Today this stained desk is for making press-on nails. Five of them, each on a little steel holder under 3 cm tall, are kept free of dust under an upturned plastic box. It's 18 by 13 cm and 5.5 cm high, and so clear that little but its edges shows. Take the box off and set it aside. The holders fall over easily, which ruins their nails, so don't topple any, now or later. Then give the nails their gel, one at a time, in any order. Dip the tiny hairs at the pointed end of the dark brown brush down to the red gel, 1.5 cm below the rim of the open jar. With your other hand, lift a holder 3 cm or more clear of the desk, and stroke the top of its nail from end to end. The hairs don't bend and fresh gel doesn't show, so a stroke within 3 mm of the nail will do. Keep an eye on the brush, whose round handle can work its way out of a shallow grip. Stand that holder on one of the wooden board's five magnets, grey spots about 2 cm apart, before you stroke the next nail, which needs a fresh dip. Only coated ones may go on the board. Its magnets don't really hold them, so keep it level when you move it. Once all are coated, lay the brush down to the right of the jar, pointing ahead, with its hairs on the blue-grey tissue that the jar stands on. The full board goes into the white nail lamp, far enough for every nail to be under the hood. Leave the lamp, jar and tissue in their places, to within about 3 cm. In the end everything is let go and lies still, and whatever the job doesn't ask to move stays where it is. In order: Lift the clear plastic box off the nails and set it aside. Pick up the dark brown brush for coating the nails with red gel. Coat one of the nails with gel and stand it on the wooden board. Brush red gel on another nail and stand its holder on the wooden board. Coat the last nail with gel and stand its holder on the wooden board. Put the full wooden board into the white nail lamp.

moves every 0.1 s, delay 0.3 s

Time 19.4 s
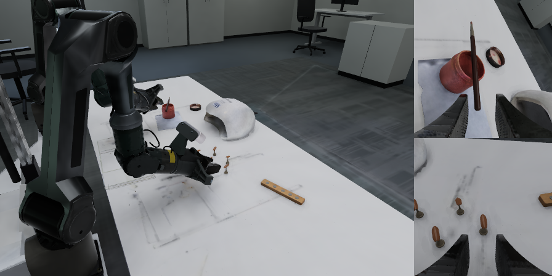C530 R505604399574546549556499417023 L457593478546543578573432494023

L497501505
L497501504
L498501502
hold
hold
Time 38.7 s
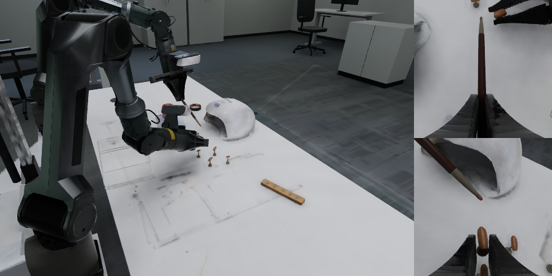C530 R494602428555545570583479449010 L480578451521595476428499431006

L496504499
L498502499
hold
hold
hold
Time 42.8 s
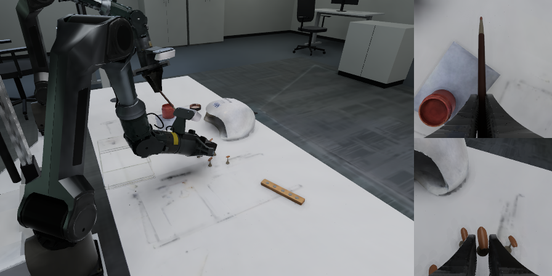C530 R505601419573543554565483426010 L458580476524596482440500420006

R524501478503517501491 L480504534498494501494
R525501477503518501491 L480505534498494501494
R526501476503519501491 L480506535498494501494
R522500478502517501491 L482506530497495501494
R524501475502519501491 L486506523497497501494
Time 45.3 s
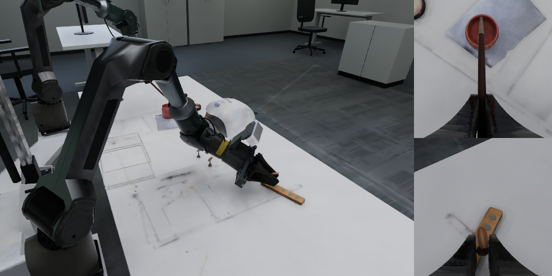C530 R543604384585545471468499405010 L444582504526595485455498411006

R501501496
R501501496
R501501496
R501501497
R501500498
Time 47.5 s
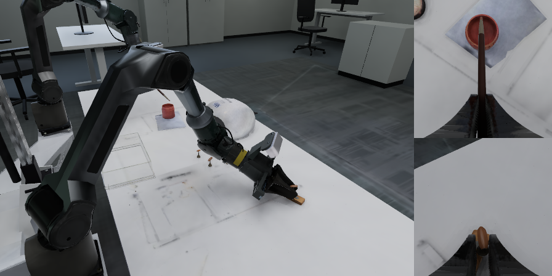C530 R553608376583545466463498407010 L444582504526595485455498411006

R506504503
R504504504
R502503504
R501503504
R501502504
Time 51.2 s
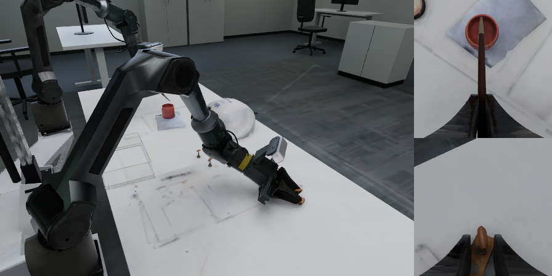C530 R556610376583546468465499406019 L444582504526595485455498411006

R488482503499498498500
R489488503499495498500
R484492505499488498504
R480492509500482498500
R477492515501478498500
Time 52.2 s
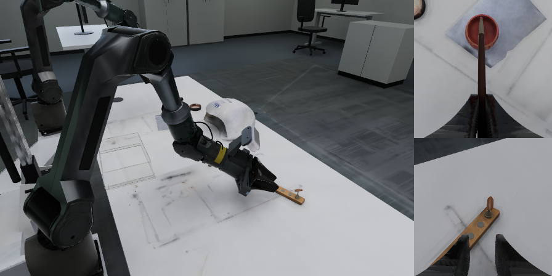C530 R540604381588546490491497401022 L444582504526595485455498411006

R471494519502474499500
R472493517502475499500
R473491516502475498500
R473490515503475498500
R473490515503475498500
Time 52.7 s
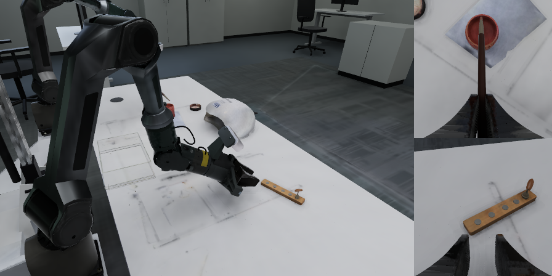C530 R530605386586548519523498403022 L444582504526595485455498411006

R473491515503475498500
R472492515503475498500
R471492514503475498500
R471492514503475498500 L499504500
R470492514503475498500 L499507500
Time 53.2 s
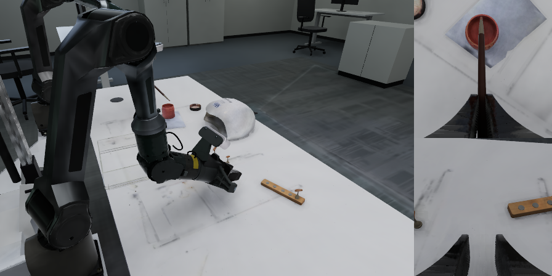C530 R517604392571549550558498419022 L444582504526595485455498411006

R471492514503477499500 L499512500
R473492513503479499500 L498517499
R479493510503484500500 L498516499
R484494509503488500500 L498515500
R487495508503491500500 L498513500
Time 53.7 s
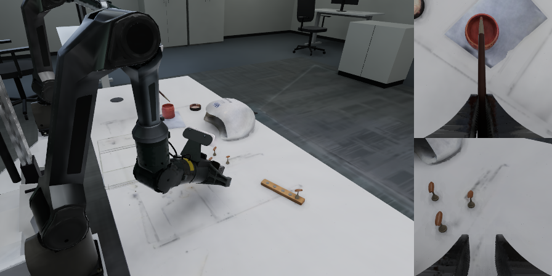C530 R506604397551548571582499443022 L444583504526595485455498411006

R490495508503493499500 L498512499
R494495506503496499500 L498509499
R495497506503497499500 L499508499
R495498507502497500500 L499507499
R495499508502497500500 L498508499
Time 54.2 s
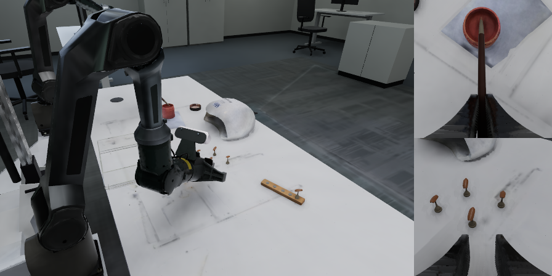C530 R500604400539548579590499456022 L444588505526595485455498411006

R496498509502497499500 L498507498
R495498509502497499500 L498507498
R497497507502498499500 L498505498
R498496505 L498504498
R499495504 L498504498
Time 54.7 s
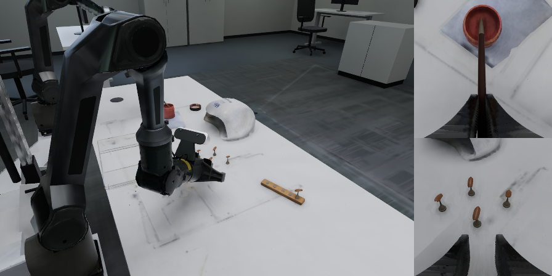C530 R499605401537548579590500457022 L444589505527595485455498411006

R500495504 L498504498
R500495504 L499503498
R500495504
R500496503
R500497502
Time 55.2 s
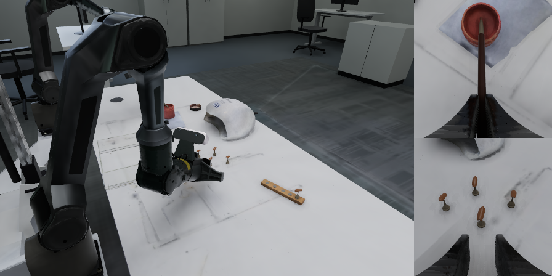C530 R499605402537548580591500458022 L444590504526595485455498411006

R500498501
hold
hold
hold
R502502503 L499499500
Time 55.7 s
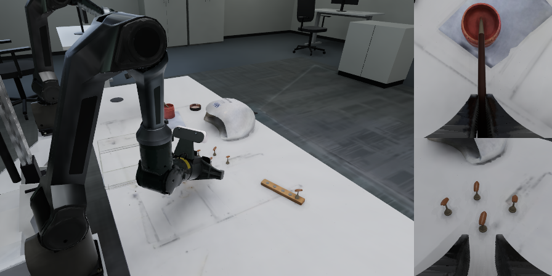C530 R499604403536546581591500459022 L444590504527595485455498411006

R503506506 L499497500
R506511511 L499493500
R507515514 L500489500
R506512510 L500489500
R506511509 L501485501
R505510509500499500500 L502482501
R505509508 L503482502
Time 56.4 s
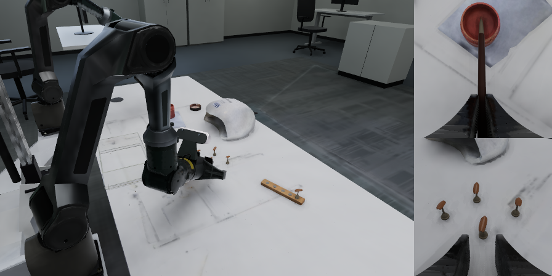C530 R500607407536546581591500459022 L443590504526595484455498411006

R504508508 L502482502
R503506507 L502482502
R502506507 L502482502
R501505504 L502485502
R502506503 L502486502
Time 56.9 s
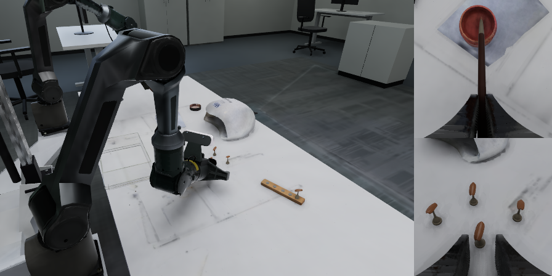C530 R503611411536545582592500460022 L443587504525595484454497411006

R502507504 L502486502
R502506502 L502487503
R501506501 L502489503
R501506501 L502490502
R501506500 L502490502
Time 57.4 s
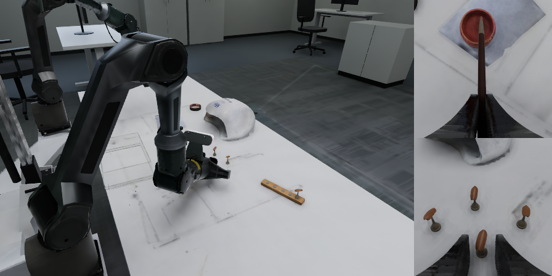C530 R503612413535545582592500460022 L443585504525595484454497411006

R500505499 L502490502
R500504498 L501492502
R500504498 L500496502
R500504498 L500498501
R500504499
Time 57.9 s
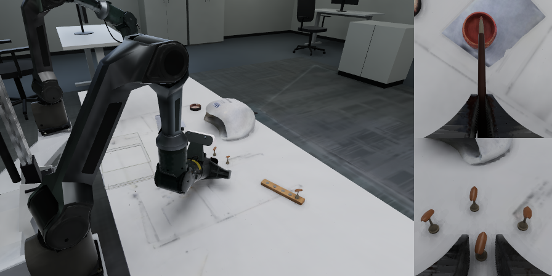C530 R504612414535545582592500460022 L444583504526595484454498411006

R500503499
R500502499
hold
hold
R499500499
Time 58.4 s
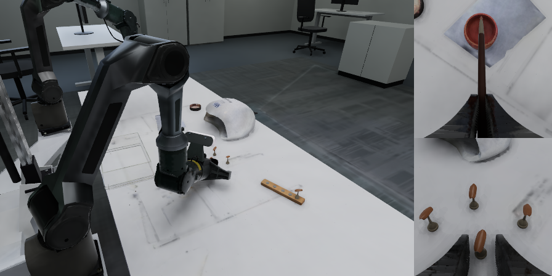C530 R504613414536545582592500460022 L444582504526595485455498411006

hold
R498499499
R498499498
R497500498
R497500498
R497500498
R497501498
R497501498
R498501498
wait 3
R499499499
R499498499
R499498499
R499498499
hold
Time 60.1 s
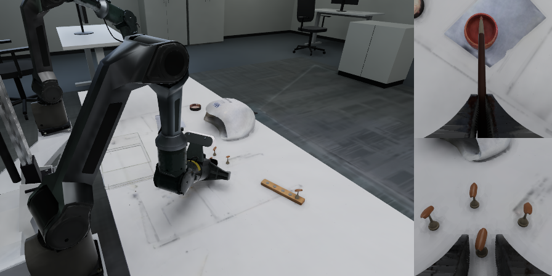C530 R503613414536545582592500460022 L444582504526595485455498411006

R500499500
hold
R500500500
hold
hold
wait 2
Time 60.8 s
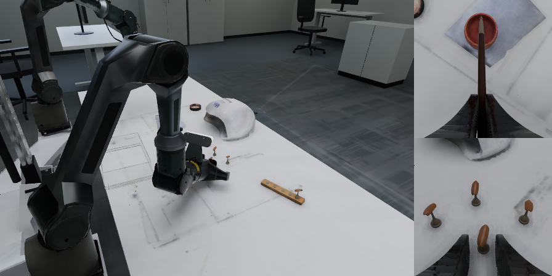C530 R503613413535546582592500460022 L444582504526595485455498411006

hold
R500500500
R500499501
R501499501
R502499502
R502500502
R502500502
R502500502
R502501502
R502501502
R502501502
R502501501
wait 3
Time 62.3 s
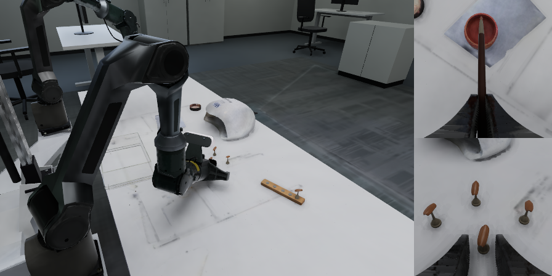C530 R503613413536545582592500460022 L444582504526595485455498411006

R500501499500500500492 L500500499
R500500499500500500492 L501499498
R500500499500501500491 L503498495
R500500500500500500494 L506498491
R500500500500500500495 L515497480500504500494
L523497471500506500494
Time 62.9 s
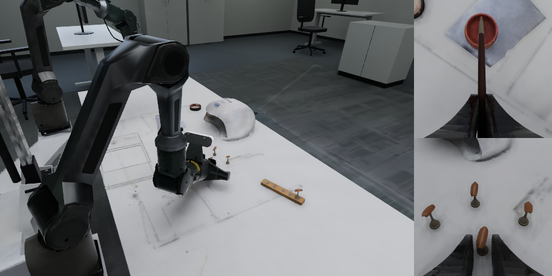C530 R503613413536545582592500460013 L444582504527595485455498411006

L526497468500507500494
R500499500 L527497468500507500494
R499498499 L528497467500507500494
R500497499 L529498466500507500494
R500497500 L520502475500505500494
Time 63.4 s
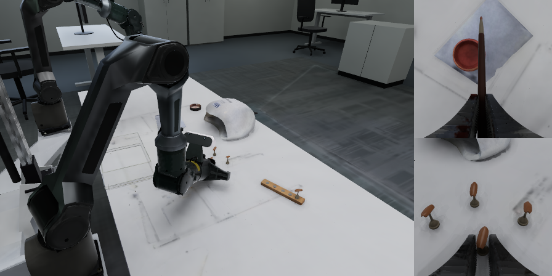C530 R503613413536545582592500460010 L451580496525595483450498413006

R499491500 L520503475500505501494
R499485500 L523503472500506501494
R499480500 L527502468500506501494
R499483500 L520502474499505501494
R496483503500500499500 L520502474499505501494
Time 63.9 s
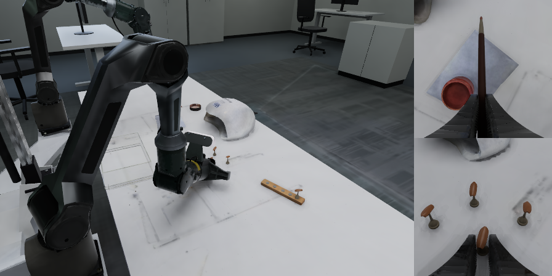C530 R503613413536546581591500460010 L460578484525595482442499418006

R494482506500501498500 L523502472499506501494
R493479509500501497500 L527502467500507501494
R496483506 L519503473500506502494
R494487510499503496500 L519503473500505502494
R490489516498505494500 L521503470499506502494
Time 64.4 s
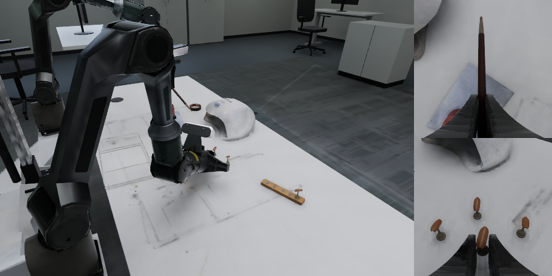C530 R502607414537547581591498459010 L471577473524595480436500423006

R489489519497506493500 L523503468499506501494
R494489515499505494500 L517503474499505502494
R495489517499505493500 L511506476500504502494
R493489520499505492500 L508508478500503502494
R492489521499504492500 L507509479
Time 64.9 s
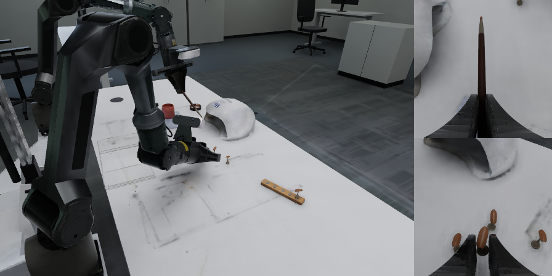C530 R498605419543548576589492455010 L480576461522595478430500429006

R495491516499504493500 L506508482
R497493512499503495500 L502507485
R497495510500502496500 L499506488
R497496508500502497500 L497506490
R497496508500502497500 L495507491
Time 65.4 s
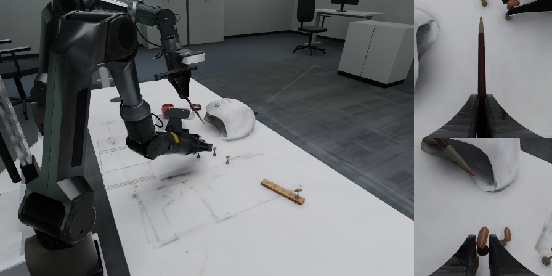C530 R496602425552546572585483450010 L483578454519595477428498431006

R499495507 L496505493
R500495505 L496503493
R500496504 L495503492
R499496504 L496503493
R499496504 L497503495
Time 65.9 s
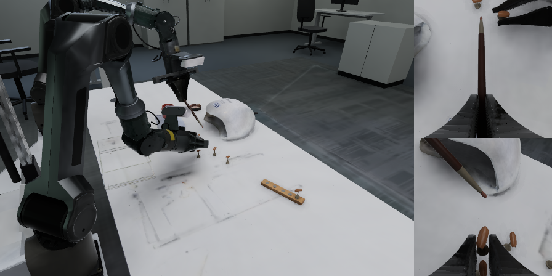C530 R495602427555546570583480448010 L482579451519596477428498431006

R499496503 L499503497
R500496503 L499503497
R500497502 L499503497
R500497501 L499503497
R500498501 L500502498
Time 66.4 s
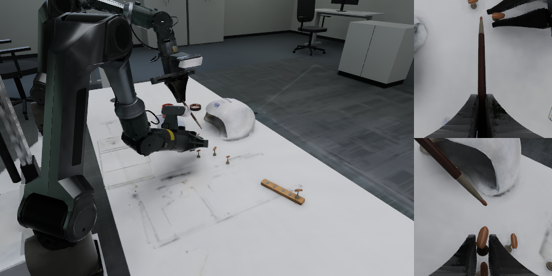C530 R494602428555545570583479448010 L480579450519595477428498431006

R501498500
R500498500
hold
hold
hold
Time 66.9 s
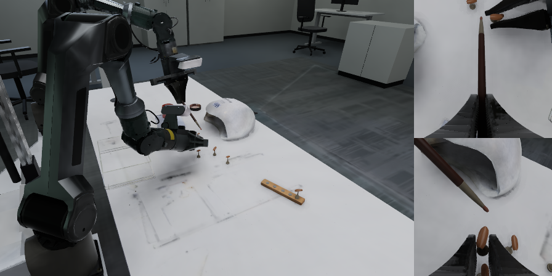C530 R494602428555545570583479448010 L480580449519595477428498431006

L497501497
L495502494
L495503494
L495502494
L496502495
L496501495
L496501495
L496502495
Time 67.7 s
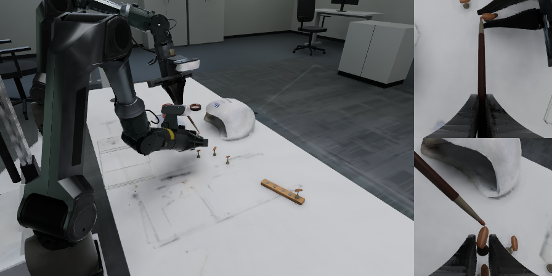C530 R494601428555545570583479448010 L478581447519596477428498431006

L495502495
L496503495
L496503495
L496502495
L498501496
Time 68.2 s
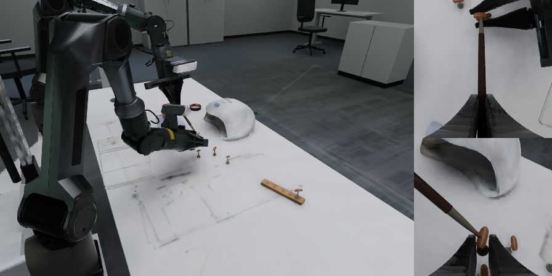C530 R494601428555545570583479448010 L477581445519596478428498431006

L499500498
hold
hold
hold
L499498501
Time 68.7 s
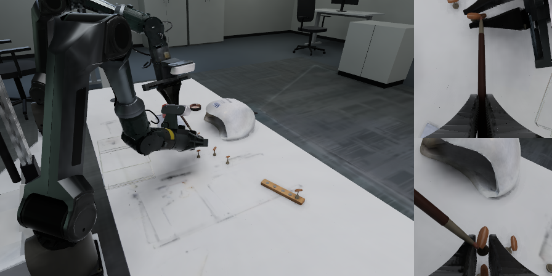C530 R494601428555545570583479448010 L475582443519595478428498431006

L498496503
L490494513
L481492522
R502500498500501500500 L476495532500499501494
R504501496500503500500 L475498536500497501494
R506501494501504501500 L475501537499496501494
R506501494500504501500 L482501525499497501494
R510502490501507501500 L485501526499496501494
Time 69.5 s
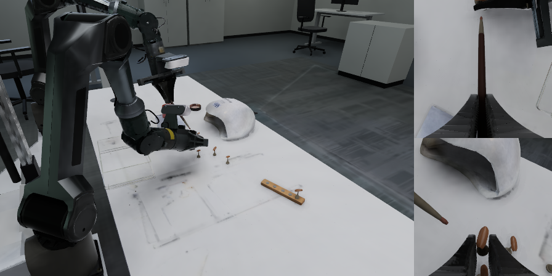C530 R494601428556545570583479448010 L470579451521596479429500430006

R515502485501511501500 L485501530499495500494
R518502482502513501500 L482502537499494500494
R515503484501511501500 L486502529499496500494
R515504483501511502500 L487501529499495500494
R517505481501513502500 L485501532499495500494
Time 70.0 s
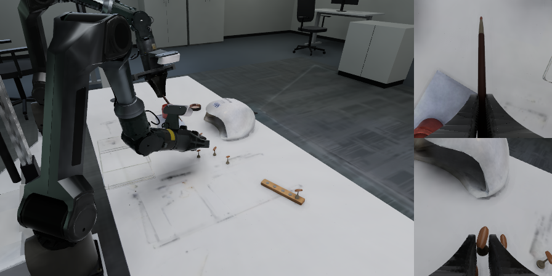C530 R497601426560543567579480442010 L462580464521596480434499425006

R520505479501515502500 L482502537499494500494
R517505482501513502500 L486502528499495501494
R517506481501513502500 L486502528498495501494
R518506480501513502500 L484502531498495500494
R521507478502515502500 L481503537498494501494
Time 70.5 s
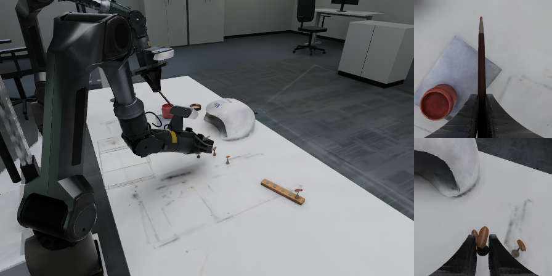C530 R503600420570542558569483430010 L456580478524596483441500419006

R518506482501513502500 L485503527498496501494
R518506482501513502500 L485503526498496501494
R520505481502515502500 L484505530498495501494
R522505479502516502500 L482505535498494501494
R527505474503520502500 L484505532498494501494
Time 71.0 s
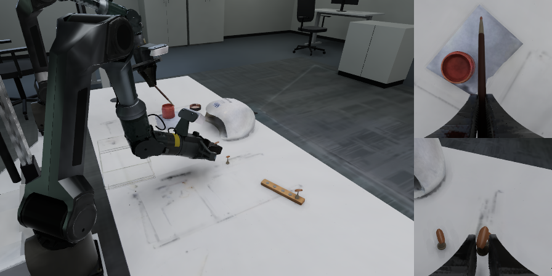C530 R509600414578542547557485419010 L451580491526596485448501415006

R530505471503522502500 L487503527498496501494
R532505468503524502500 L494502516
R532506467503524502500 L498501507
R531507466503524502500 L500501502
R531508466503524503500
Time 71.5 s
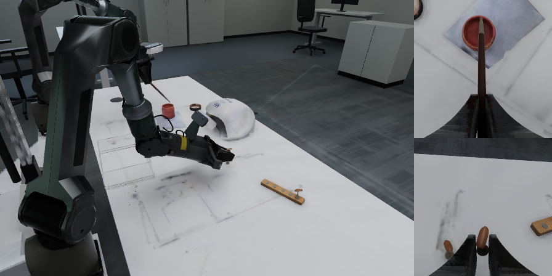C530 R517601405586542529537490407010 L444582503526596487455500411006

R530508467503523503500
R526508471503521503500
R520509477502517502500
R516509481501514502500
R514508483501512502500
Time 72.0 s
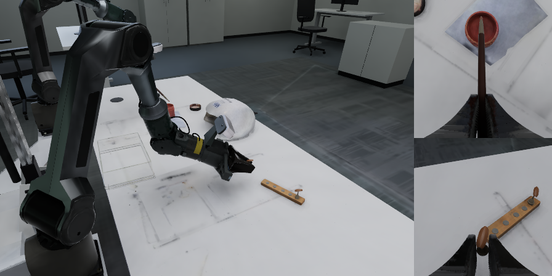C530 R530601393590543503505496400010 L444582504526596487455499411006

R513506484500510502500
R511506486500509502500
R509506489500507502500
R507506491500506501500
R507506491500505501500
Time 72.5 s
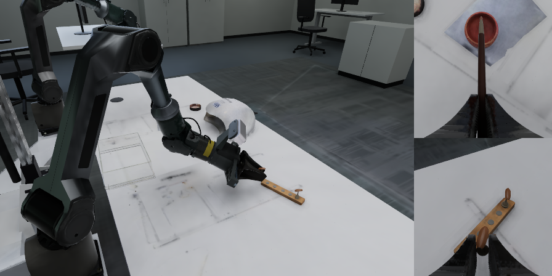C530 R535603387589544490489499401010 L444582505526596485455498411006

R508506491500506501500
R508506490500506502500
R506506492500505502500
R504506494500503501500
R503506497
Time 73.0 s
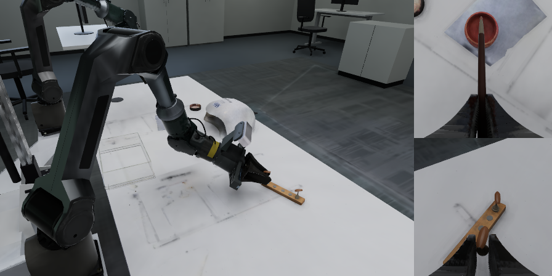C530 R538603384588545483481500402010 L444582505526596485455498411006

R502505497
R502505498
R502505498
R502504498
R501502499
hold
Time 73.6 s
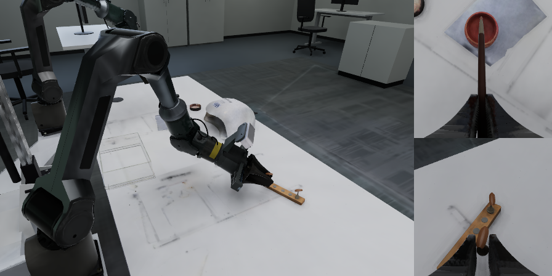C530 R539604383587545481479500402010 L444582505526596485455498411006

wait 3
R505503499
R510505498
R517508497
R520509499
R519509500
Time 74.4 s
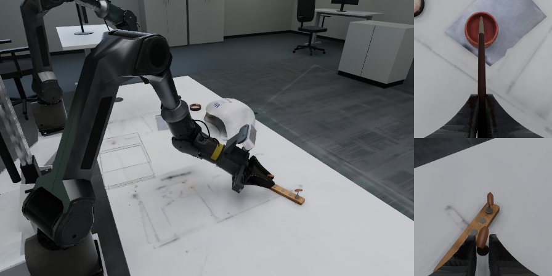C530 R540604382587545480477500403010 L444582505526596485455498411006

R512506502
R510504502
R509504503
R510504502
R509504502
